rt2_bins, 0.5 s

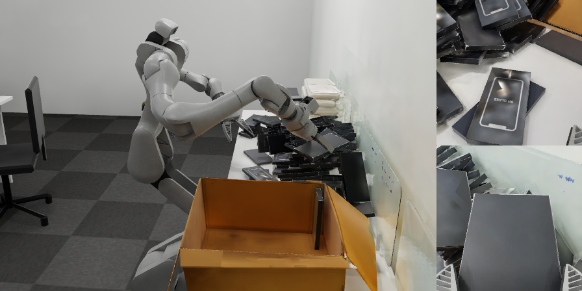R 463 -165 325, 48 58 -66, 72 -69 -7, 97. L 124 327 165, 51 -61 -60, -77 -64 0, 119. Base. Camera 340 -1847 923, -14 93 -34, 99 15 0

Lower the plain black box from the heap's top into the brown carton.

0 114 84 130 125 125 111 58 128 128 128 128 128 128 0 128 128 128
